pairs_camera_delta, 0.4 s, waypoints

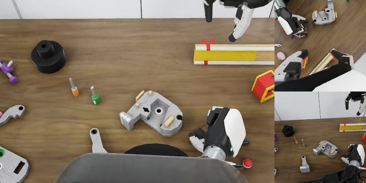R 180 -142 784, -17 66 74, -62 -65 44, 56, tips -5 102 187, -5 177 181, -14 122 115, -33 124 111, -52 127 109. L 173 95 926, -37 -10 92, 83 -48 28, 58, tips 9 102 184, 8 179 179, 17 123 114, 36 124 110, 55 127 108. Camera 864, -6 -52 -85

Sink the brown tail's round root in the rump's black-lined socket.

R: position x=+0 y=+0 z=+0 rotation rx=+0.0 ry=+0.1 rz=+0.0 grip=+5 thumb thumb_x=+0 thumb_y=+0 thumb_z=+0 | L: position x=-1 y=-6 z=-10 rotation rx=-0.1 ry=+0.0 rz=-0.1 grip=-15 index index_x=+0 index_y=+0 index_z=+0
